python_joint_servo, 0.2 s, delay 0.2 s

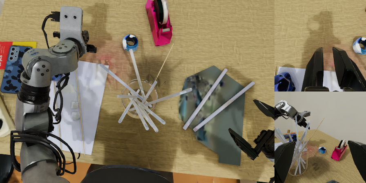R joints 36 -75 -25 -9 87 -34 68, 212 -226 270, 58 81 10, 81 -58 8, 78. L joints -65 44 -9 11 -87 70 53, 412 186 158, 72 3 -69, 3 -100 -1, 15. Camera 149 19 701, 20 -1 -98, 12 -99 4
right.servo_j([0.633, -1.315, -0.433, -0.152, 1.527, -0.594, 1.187])
right.gripper.move(0.078)
left.servo_j([-1.141, 0.774, -0.150, 0.200, -1.527, 1.230, 0.921])
left.gripper.move(0.015)

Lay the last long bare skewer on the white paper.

right.gripper.move(0.079)
left.servo_j([-1.192, 0.775, -0.136, 0.171, -1.540, 1.230, 0.884])
left.gripper.move(0.017)
